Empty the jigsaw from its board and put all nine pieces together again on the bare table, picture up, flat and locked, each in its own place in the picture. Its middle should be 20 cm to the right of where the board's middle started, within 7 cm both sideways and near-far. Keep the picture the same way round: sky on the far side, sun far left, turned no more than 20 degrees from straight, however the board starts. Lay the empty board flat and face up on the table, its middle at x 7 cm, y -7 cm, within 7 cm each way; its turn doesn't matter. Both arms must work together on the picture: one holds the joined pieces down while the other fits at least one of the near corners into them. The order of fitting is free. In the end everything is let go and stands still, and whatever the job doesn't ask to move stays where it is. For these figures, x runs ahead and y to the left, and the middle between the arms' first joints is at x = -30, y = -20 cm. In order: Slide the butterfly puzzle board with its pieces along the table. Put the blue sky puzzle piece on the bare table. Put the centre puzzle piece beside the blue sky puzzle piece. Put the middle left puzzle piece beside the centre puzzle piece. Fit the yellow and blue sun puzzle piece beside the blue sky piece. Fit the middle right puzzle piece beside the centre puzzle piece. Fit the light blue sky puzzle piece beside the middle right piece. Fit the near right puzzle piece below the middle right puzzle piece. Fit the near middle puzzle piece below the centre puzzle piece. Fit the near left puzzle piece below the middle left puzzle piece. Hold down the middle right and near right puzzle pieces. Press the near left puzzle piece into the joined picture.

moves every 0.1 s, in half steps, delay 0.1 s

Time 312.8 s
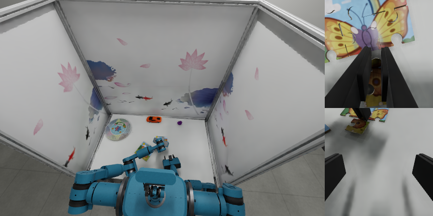C549 R524809366486563577598500518072e602791298 L510818402511594533595499470010e440770340

L511498511502496500500
L513500509
L511500507500496500500
L509500507
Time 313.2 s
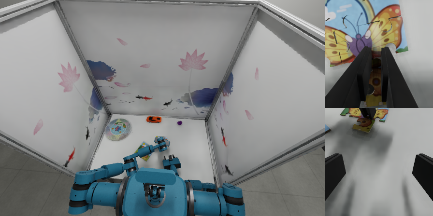C549 R524809366486563577598500518072e602791298 L512818404510593534596500472010e442768342

L508500505
L508500505500498500500e505486514
L508500505500496500500e503484514
L504498506
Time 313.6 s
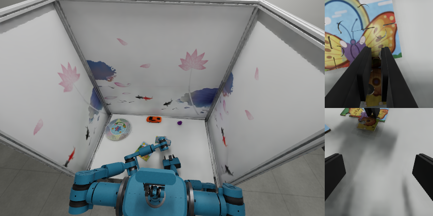C549 R524809366486563577598500518072e602791298 L514818406509593534597500474010e443765344

L504500504
L506500504500498500500
L504498504
L502498504
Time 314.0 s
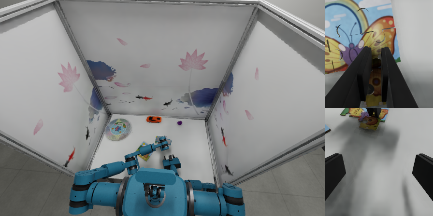C549 R524809366486563577598500518072e602791298 L515818406509593534597500475010e444764345

L504500502500498500500
L504500502
L504500504
L504500504
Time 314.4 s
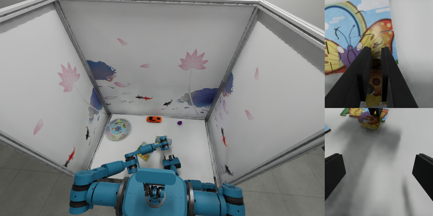C549 R524809366486563577598500518072e602791298 L516818407509593534597500476010e444762346

L504498504500498500500
L502500504
L502500504
L504500502500498500500
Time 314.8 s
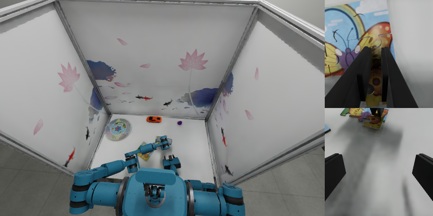C549 R524809366486563577598500518072e602791298 L517818407508594534597500477010e444760348

L504498502
hold
hold
hold
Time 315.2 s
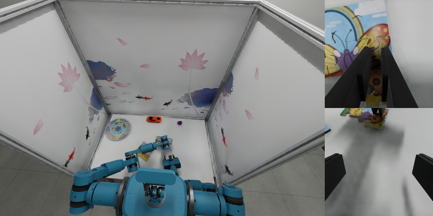C549 R524809366486563577598500518072e602791298 L517818408508593535597500478010e444760348

hold
L500502498
L500504500
L500504498
L498504498
L498506498
L498506498
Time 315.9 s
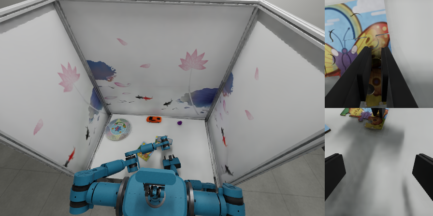C549 R524809366486563577598500518072e602791298 L517819407508594534597500478010e444760348

L498504498
L498504498
L500504498
hold
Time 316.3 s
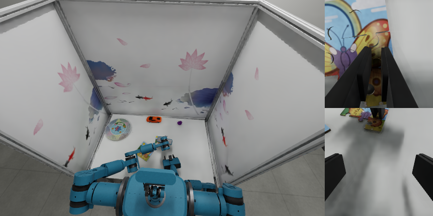C549 R524809366486563577598500518072e602791298 L517819407508594534597500478010e444760348

hold
hold
hold
L498500498
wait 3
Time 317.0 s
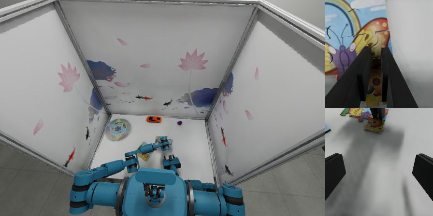C549 R524809366486563577598500518072e602791298 L517820407508594534597499477010e444761348

hold
hold
hold
L500500500
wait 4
L500500500500500500508
L498500500500500500508
L498500500500500500505
hold
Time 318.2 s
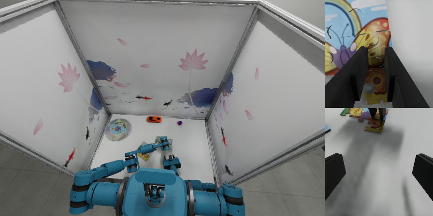C549 R524809366486563577598500518072e602791298 L517820407508594534597499477018e444761348

hold
hold
L502488500500500500540
L502476500500500500540
L504472502500500500528
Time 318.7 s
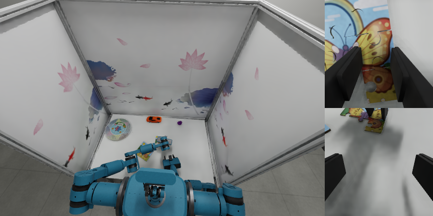C549 R524809366486563577598500518072e602791298 L516818407508593535597500478046e444760348

L504476502500500500513
L502488500
hold
hold
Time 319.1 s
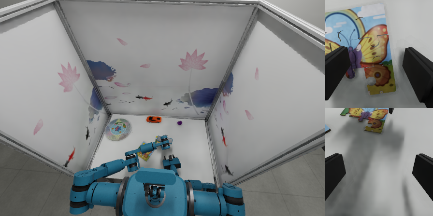C549 R524809366486563577598500518072e602791298 L517814407508593535597500478059e444759349

hold
L490498495500510500485
L479498488500520502485
L477500488500520502493
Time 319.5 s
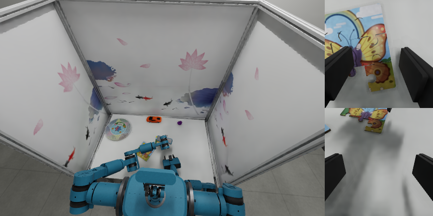C549 R524809366486563577598500518072e602791298 L515814405511594534595500468045e440761349

L477500486498522500500
L477500486498524502500e473528488
L479500490500520502500e483528483
L481500485500518500500
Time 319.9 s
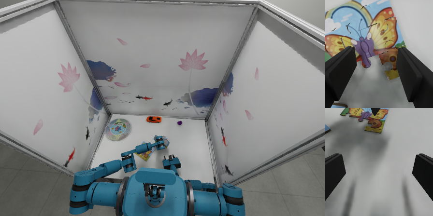C549 R524809366486563577598500518072e602791298 L510813402515594531588501453044e433765349

L477500484500522500500
L479500488498520500500
L479498488498522502500e479516492
L477496488500526502500e479520488
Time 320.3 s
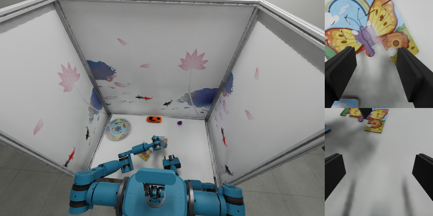C549 R524809366486563577598500518072e602791298 L507813399519594528579502439044e428768349

L483500487500518500500
L481500489500518500500
L479500486500522502500
L479500488500520502500e483512491
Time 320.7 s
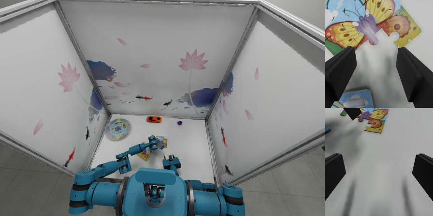C549 R524809366486563577598500518072e602791298 L502813396523594524567503426044e423771348

L479500488498520502500e485516487
L479500484498522500500
L481500487500520500500
L479500488500520502500
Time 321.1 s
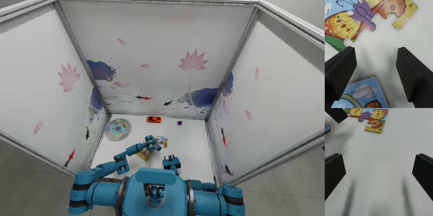C549 R524809366486563577598500518072e602791298 L498812393525595520556503417044e419773347

L477500486500524502500e483512491
L479500490500520500500e489514487
L483502485498518500500
L479500486498522502500
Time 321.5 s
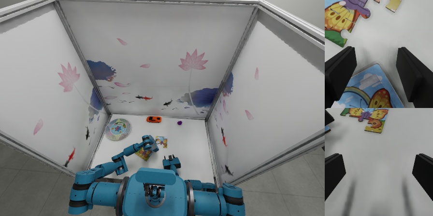C549 R524809366486563577598500518072e602791298 L494813390528595515541503409044e414774346

L479500488500520502500
L479500488500520502500e487510491
L477500486500524502500e489512489
L481500487500520500500
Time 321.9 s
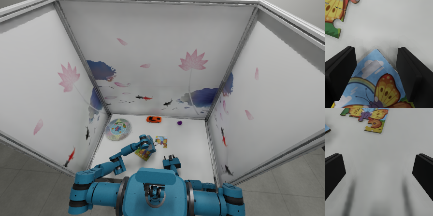C549 R524809366486563577598500518072e602791298 L489812387528595510524503403044e410775346

L481502487498520500500
L477502486498524500500
L479500488500520502500e491508493
L479500488500518502500e497510488
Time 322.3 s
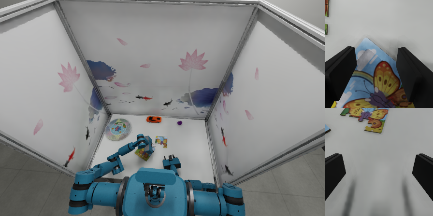C549 R524809366486563577598500518072e602791298 L484813384528596505508503400044e406775346

L481500483498522500500
L481500487500520500500
L479502488500520502500
L477502486500524502500
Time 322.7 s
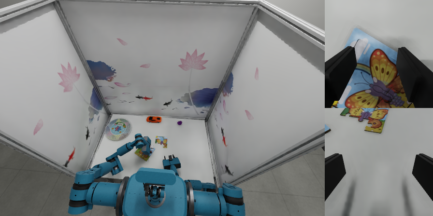C549 R524809366486563577598500518072e602791298 L480813380528596499489502401044e403776346

L481500487500520500500e492504495
L479502488500520502500e495506492
L479502484498522502500
L481500487498520500500
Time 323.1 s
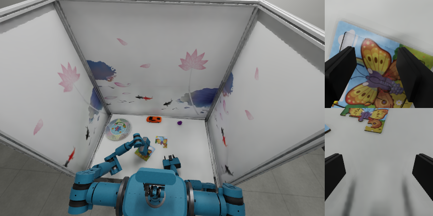C549 R524809366486563577598500518072e602791298 L475813377527596494472501404044e399775346

L479502490500520500500
L479502488500522502500
L479502488500520502500e492502497
L487500493500510500500e501508492
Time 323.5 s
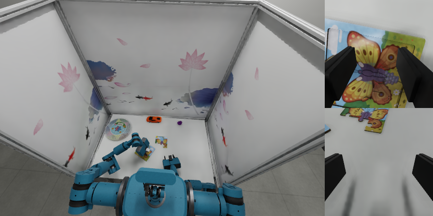C549 R524809366486563577598500518072e602791298 L471813375525596490459501409044e396775347

L491502491500510500500
L487502489500516500500
L485502491500514502500
L485502491500512502500
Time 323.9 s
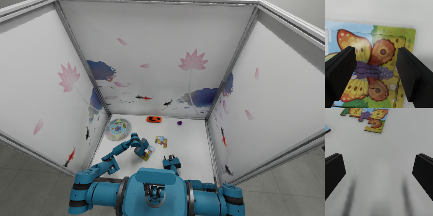C549 R524809366486563577598500518072e602791298 L469814372523596488450501414044e395775346

L492502495500510500500
L492504495500508500500
L491504493498510500500e504506494
L492504495498510502500e506506494
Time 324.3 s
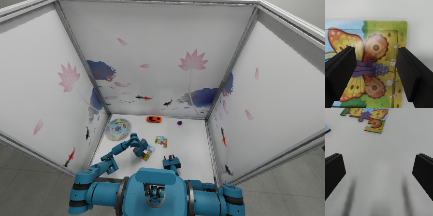C549 R524809366486563577598500518072e602791298 L466814371522597486444501417044e394775346

L494504494500508500500
L494504494500508500500
L494504494500508500500
L494504496500508500500
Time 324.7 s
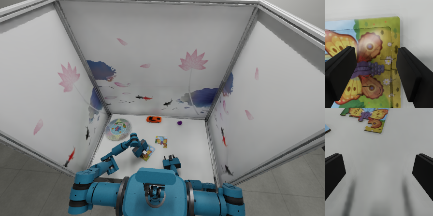C549 R524809366486563577598500518072e602791298 L465815370521597484439501421044e393775346

L494502496
L500502498
L502504500e511508491
L502504500e513510491
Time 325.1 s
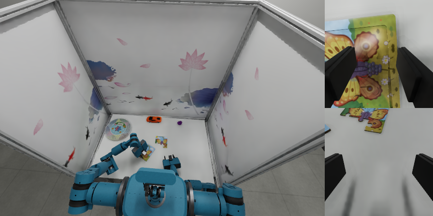C549 R524809366486563577598500518072e602791298 L465816370520597484437500422044e393775346

L504504498
L504504498
L504504500
L502504500
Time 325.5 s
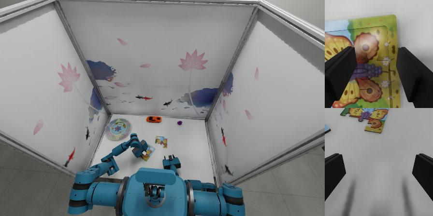C549 R524809366486563577598500518072e602791298 L465816370520597484437500422044e394776345

L502504500
L504504500
L502504500
L502504498
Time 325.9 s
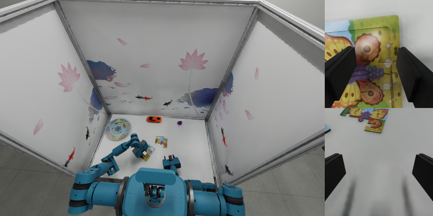C549 R524809366486563577598500518072e602791298 L466817370520597484437500422044e395777344

L504504498e512508493
Le512506493
hold
hold
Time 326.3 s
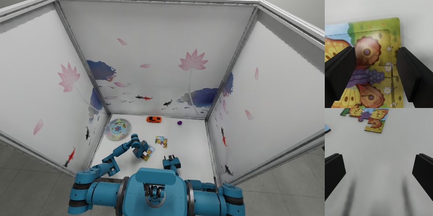C549 R524809366486563577598500518072e602791298 L467818369520597484437500422044e396777343

hold
hold
L500502502500502500472
L500502504500502500472
L502502504500500500484
